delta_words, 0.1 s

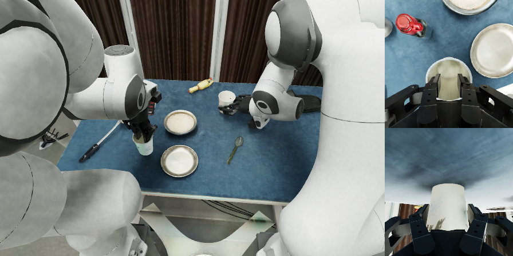R 148 707 724, -63 50 60, -69 -1 -72, 59. L -171 623 480, 0 100 0, 88 0 -47, 27. Camera 746, 0 77 64, 100 0 0

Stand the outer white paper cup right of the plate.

R close 1 L left 11 down 16 near 1 tipaway 0 open 1
